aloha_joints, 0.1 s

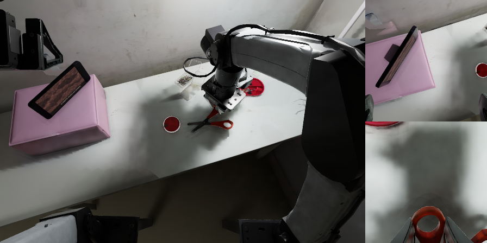R joints 22 116 83 -57 0 66, 343 -86 44, -1 0 -100, -69 -73 1, 28. L joints 13 77 99 -84 7 10, 276 272 324, 49 0 -87, 1 -100 1, 98. Camera 48 5 569, 42 3 -91, 2 -100 -2
[0.228, 1.337, 1.720, -1.457, 0.115, 0.180, 1.00, 0.391, 2.026, 1.445, -1.001, -0.007, 1.148, 0.28]

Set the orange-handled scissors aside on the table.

[0.228, 1.337, 1.720, -1.457, 0.115, 0.180, 1.00, 0.335, 2.000, 1.429, -1.009, -0.004, 1.052, 0.23]
